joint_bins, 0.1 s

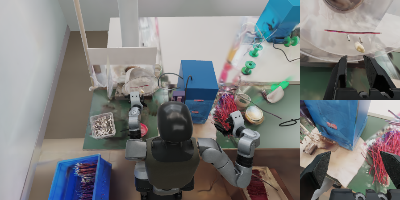R joints 25 -40 -71 -46 33 70 68, 168 -274 182, 75 34 -58, 39 -92 -3, 82. L joints -23 0 10 -17 -6 50 -6, 386 127 92, 93 -14 -35, -7 -98 19, 26. Camera -249 104 1060, 53 -3 -85, -3 -100 2

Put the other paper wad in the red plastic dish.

128 128 128 128 128 128 128 255 128 128 128 128 129 129 129 83
